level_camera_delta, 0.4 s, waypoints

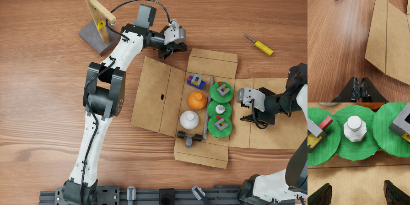R 256 828 247, -55 83 10, 19 1 98, 57. L 69 851 495, 88 48 -1, -1 1 -100, 0. Camera 890, -4 95 32, 100 5 0

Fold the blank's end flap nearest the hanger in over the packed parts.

R500500500500499500499 L495513498498502496500
